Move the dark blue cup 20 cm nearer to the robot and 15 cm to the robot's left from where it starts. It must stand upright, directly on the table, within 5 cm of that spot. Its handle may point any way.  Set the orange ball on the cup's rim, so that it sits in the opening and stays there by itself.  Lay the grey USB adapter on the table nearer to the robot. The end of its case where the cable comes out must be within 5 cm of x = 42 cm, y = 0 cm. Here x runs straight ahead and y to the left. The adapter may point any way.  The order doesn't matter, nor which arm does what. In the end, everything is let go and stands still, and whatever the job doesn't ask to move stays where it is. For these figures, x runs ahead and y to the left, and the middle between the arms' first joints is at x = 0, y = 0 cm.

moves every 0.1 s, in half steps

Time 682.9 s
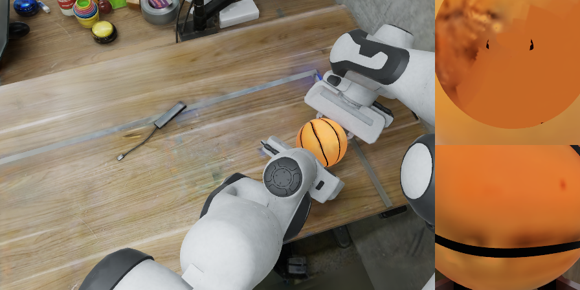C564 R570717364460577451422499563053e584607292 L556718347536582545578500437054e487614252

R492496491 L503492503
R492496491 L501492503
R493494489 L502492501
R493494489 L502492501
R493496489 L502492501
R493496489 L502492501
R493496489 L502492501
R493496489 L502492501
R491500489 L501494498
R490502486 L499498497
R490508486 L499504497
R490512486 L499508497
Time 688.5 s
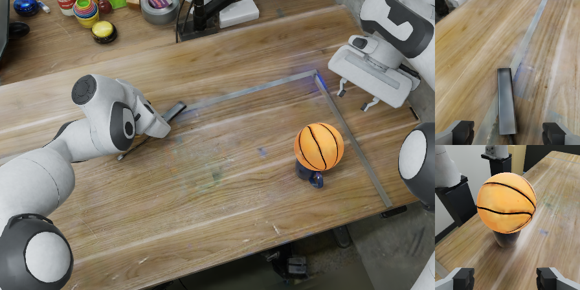C564 R584705382459576449422500562053e590617301 L456734392538587533565500424057e424643270

L500496494
L500500494
L500500494
L499502496
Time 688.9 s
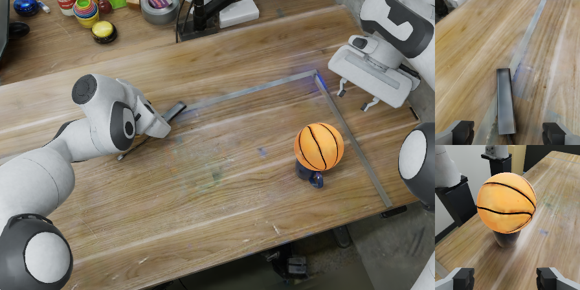C564 R584705382459576449422500562053e590617301 L456734392538587533565500424057e424643270

hold
hold
hold
hold
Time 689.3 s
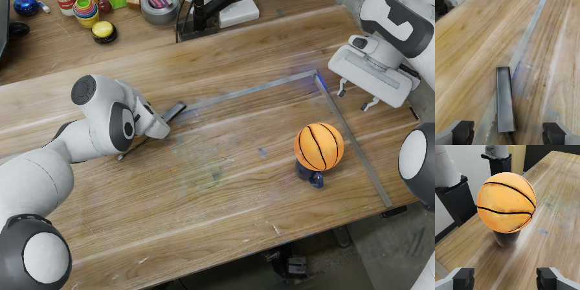C564 R584705382459576450422500562053e590617301 L456734392538587532565500424057e424643270

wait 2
L509512510
L515526518501496498500
L524546529501492498500
L530564542501488498500
L533580551502488501500
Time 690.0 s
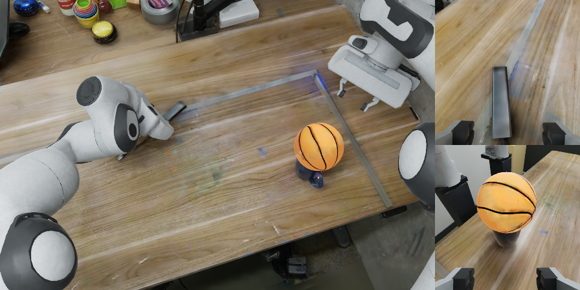C564 R584705382459576450422500562053e590617301 L459738392537587531566499425058e426645271

L535586558504490499500
L529580556504492499500
L522572554504492499500
L511556548504492499496
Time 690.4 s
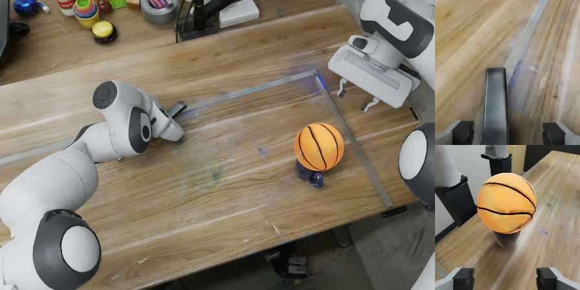C564 R584705382459576450422499562053e590617300 L463747396537587531567498426057e431654275

L505540540504494499500
L501528534504494499494
L499522527
L501518523504496501494
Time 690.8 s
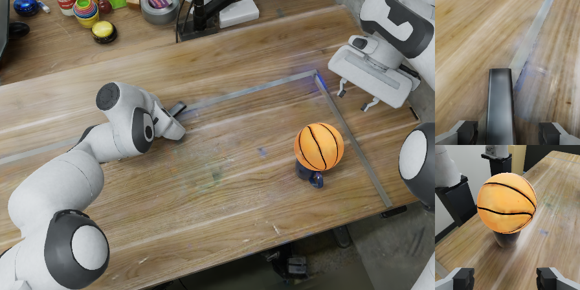C564 R584705382459576450422499562053e590617300 L464750398537587533568499427049e432659276

L501516522504498501494
L504516520504498501493
L502516518
L502516518501498503494
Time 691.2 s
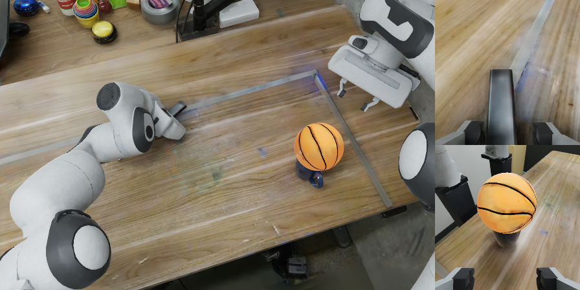C564 R584705382459576450422499562053e590617300 L464750399537587533568499427039e433660276

L501514517501498503495
L499508516502498501487
L496500513502498501487
L493496508502498501487
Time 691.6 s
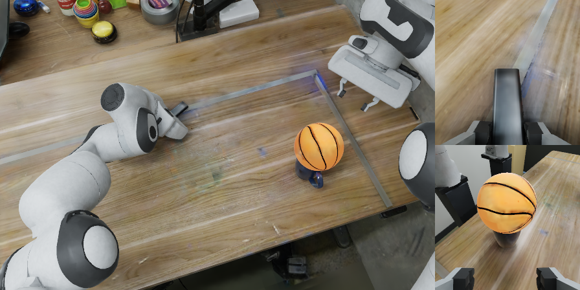C564 R584705382459576450422499562053e590617300 L465752400537587534568500427027e435662277

L492496504500498500494
L494496500500500500494
L496476499500500500494
L499456497498500499504
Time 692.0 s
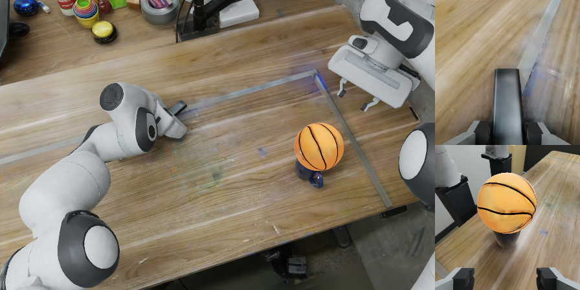C564 R584705382459576450422499562053e590617300 L464752401536587535569501427027e435663277

L501436498
L502422494
L503434491
L503452484
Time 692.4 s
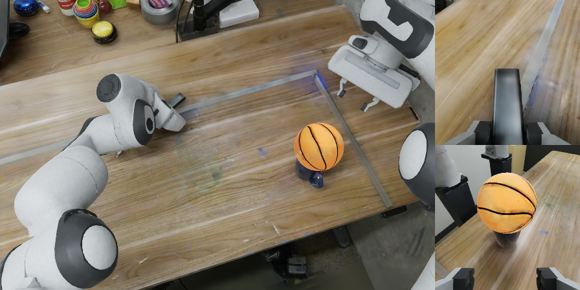C564 R584705382459576450422499562053e590617300 L463744404535586536569502427027e435659276

L505474479
L506486477
L504490476
L503490478
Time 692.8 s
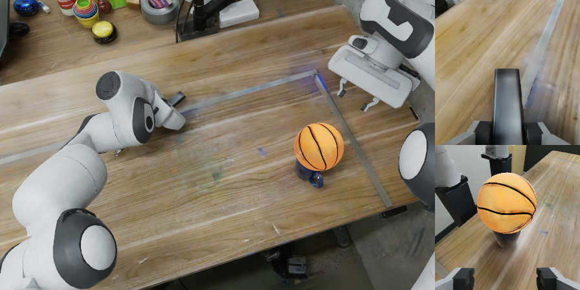C564 R584705382459576450422499562053e590617300 L463743403535587536569502427027e435658276

L503490478
L507494479
L512502483
L513506487
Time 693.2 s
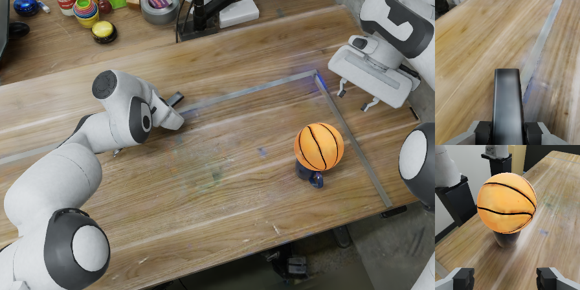C564 R584705382459576450422499562053e590617300 L463741401536587534569500428027e433655275

L511508493
L504506499
L499504504
L498500506
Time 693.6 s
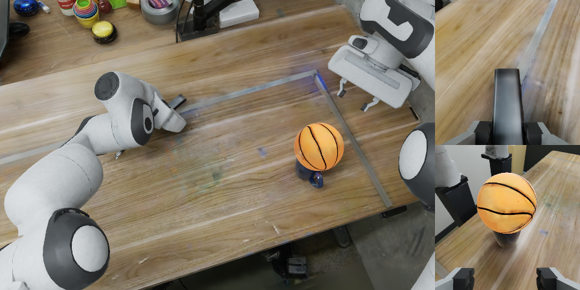C564 R584705382459576450422499562053e590617300 L464742400536587533569499427027e433654275

L498500506
L498500506
L498500506
L498500506
L498500506
L498500506
L500502506
L501502504
L501504503
L501504503
L501504503
L504502495
L506498489
L514490471
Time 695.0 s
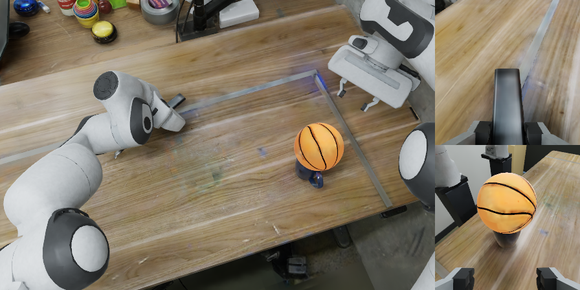C564 R584705382459576450422499562053e590617300 L464741400536587534569500427027e433654275

L520484452
L528474423
L530464400
L529458377
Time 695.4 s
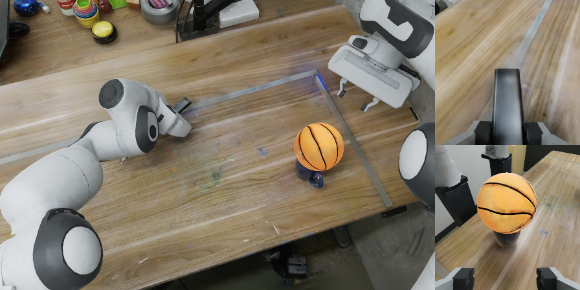C564 R584705382459576450422499562053e590617300 L469740395538586536569500427027e432648274

L528458362
L530466343
L532474331
L535484317
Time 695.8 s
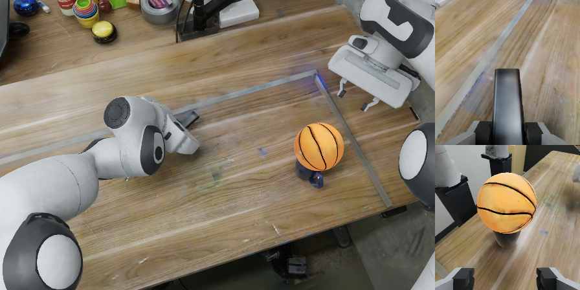C564 R584705382459576450422499562053e590617300 L476736379538585535568500427027e429635268

L537490310
L538492300
L540492294
L540494288496498505500
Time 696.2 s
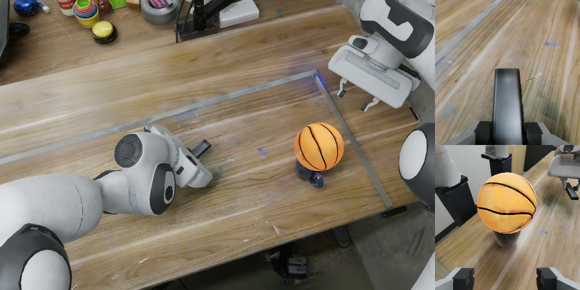C564 R584705382459576450422499562053e590617300 L485737356539585535568499426027e430623263

L540496283496498505500
L529522309498496506500
L520548340498496506500
L505560392498496506500
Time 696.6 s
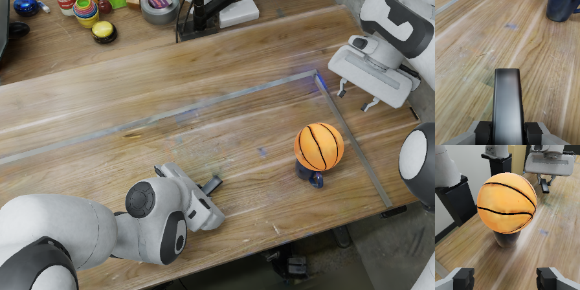C564 R584705382459576450422499562053e590617300 L492741332539586534567499426027e435617260

L495562433498496506500
L489548465
L487538481
L490530486
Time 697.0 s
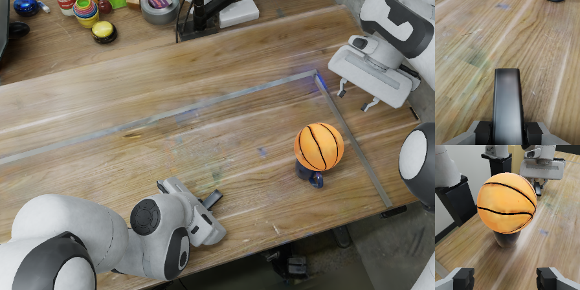C564 R584705382459576450422499562053e590617300 L492748327537587534568500427027e438619263

L492526491
L494520494502498501514
L496516494502500501513
L494510494502500501524
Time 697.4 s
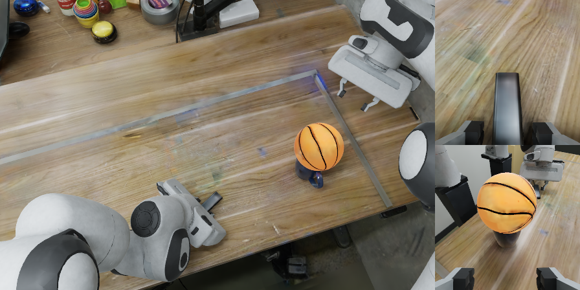C564 R584705382459576450422499562053e590617300 L491750327537587534569499427043e438621264

L494508492502500501514
L493484489501500503513
L491462489
L472426469499500502506
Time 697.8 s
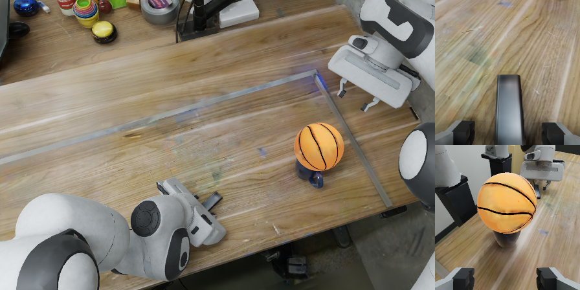C564 R584705382459576450422499562053e590617300 L492749328537586535569500427057e437620262

L452390448
L439388431
L430402419494502506500
L445440426493502508500
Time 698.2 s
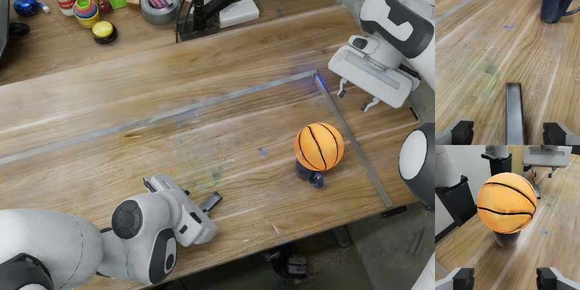C564 R584705382459576450422499562053e590617300 L485734325538584538569501428058e431611253

L466470438491502508500
L487490451492502506500
L498498461492502504500
L498500468492502504500
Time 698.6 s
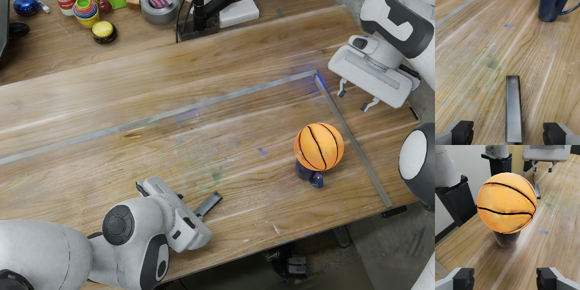C564 R584705382459576450422499562053e590617300 L483731322537585537569501428058e430607248

L496500469492502504500
L494498475495502503500
L493496483
L492496491
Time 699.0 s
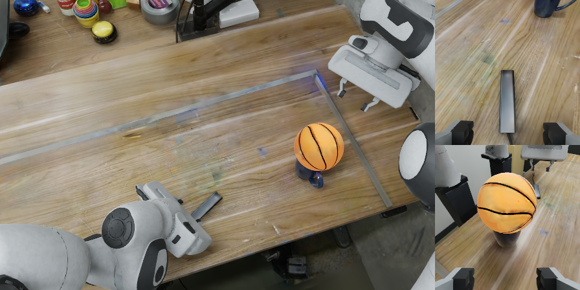C564 R584705382459576450422499562053e590617300 L483731318537586535569500427058e430605247

L497498497
hold
L503500503
L503502503
L503502503
L501502503
L501502503
L501502503
L501502503
L501502503
L501502503
L501502503
L501502503
L501502503
L501502503
L501502503
L501502504
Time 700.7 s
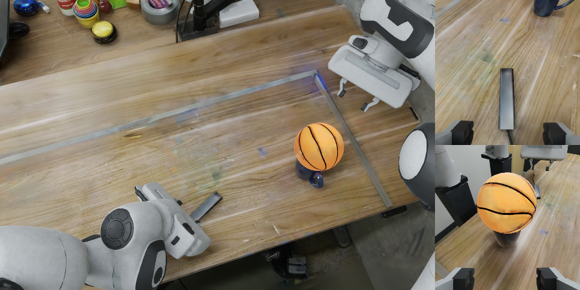C564 R584705382459576450422499562053e590617300 L482731318536587534569500427058e430605246

L501500504
hold
hold
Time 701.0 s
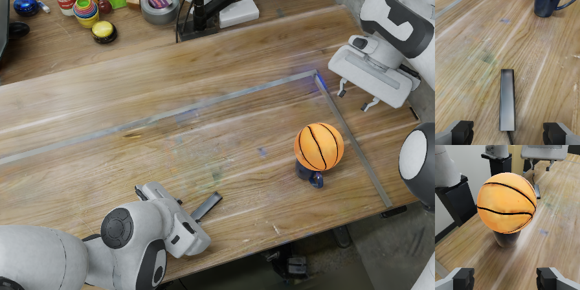C564 R584705382459576450422499562053e590617300 L483731318537586535569500427058e430605246

done
